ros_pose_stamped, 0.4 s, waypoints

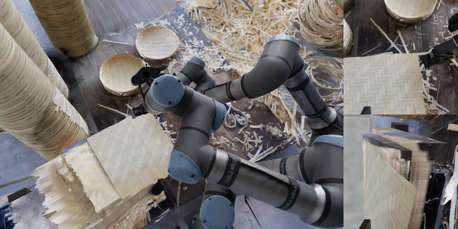R 514 242 146, -33 89 -31, 10 -29 -95, 87. L 374 308 427, 47 -3 -88, 0 -100 3, 88. Camera -120 488 1216, 47 -25 -85, -47 -88 0
right_pose: {position: {x: 0.5139, y: 0.2418, z: 0.1458}, orientation: {x: -0.796, y: -0.139, z: 0.105, w: 0.579}}
right_gripper: {position: 0.0873}
left_pose: {position: {x: 0.3741, y: 0.3081, z: 0.4266}, orientation: {x: 0.970, y: 0.004, z: 0.243, w: 0.015}}
left_gripper: {position: 0.0876}

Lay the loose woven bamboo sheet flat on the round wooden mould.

right_pose: {position: {x: 0.5033, y: 0.2716, z: 0.1430}, orientation: {x: -0.796, y: -0.139, z: 0.105, w: 0.579}}
right_gripper: {position: 0.0423}
